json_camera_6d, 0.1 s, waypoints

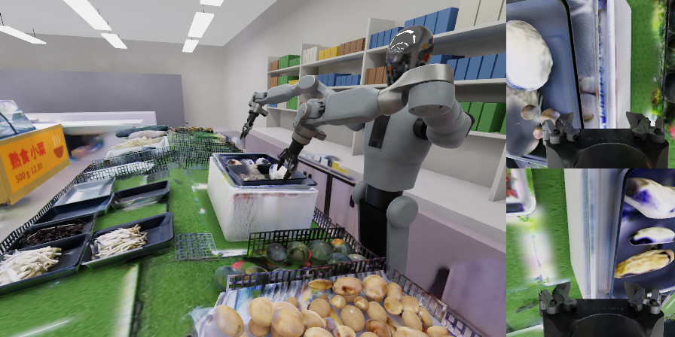R -68 -201 1574, -39 91 -15, 34 -1 -94, 80. L 119 28 1033, -35 78 52, 20 61 -77, 79. Camera 593, 0 -96 -29
{"right": {"position": [-0.068, -0.201, 1.574], "rotation": [0.856, 0.418, 0.303, 0.337, -0.007, -0.941], "gripper": 0.080}, "left": {"position": [0.119, 0.028, 1.033], "rotation": [0.912, 0.167, 0.373, 0.204, 0.606, -0.769], "gripper": 0.079}}

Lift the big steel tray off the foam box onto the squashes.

{"right": {"position": [-0.066, -0.168, 1.576], "rotation": [0.856, 0.423, 0.296, 0.343, -0.037, -0.939], "gripper": 0.056}, "left": {"position": [0.118, 0.037, 1.034], "rotation": [0.910, 0.161, 0.382, 0.215, 0.605, -0.767], "gripper": 0.054}}
